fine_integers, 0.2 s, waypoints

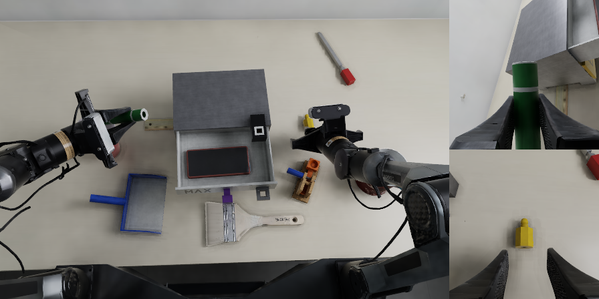R 351 -258 54, 66 5 -75, 10 -99 2, 41. L 336 182 177, 60 -69 -41, -70 -22 -67, 24. Camera -3 -2 848, 36 -3 -93, -3 -100 2
35122,-25797,5413,-29229,-1573,-11012,4104,33649,18165,17699,17519,-19537,17067,2418

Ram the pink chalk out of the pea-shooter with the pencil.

32059,-27700,8413,-29517,-2779,-10953,4154,32526,20602,16299,16849,-19539,16595,1242
